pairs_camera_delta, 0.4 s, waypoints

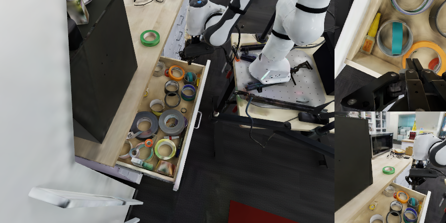R 124 -276 1015, 0 45 89, -98 16 -8, 0. Camera 798, 0 -45 -89

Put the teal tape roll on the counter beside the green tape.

position x=+1 y=+20 z=+28 rotation rx=+0.0 ry=+0.4 rz=+0.6 grip=+53
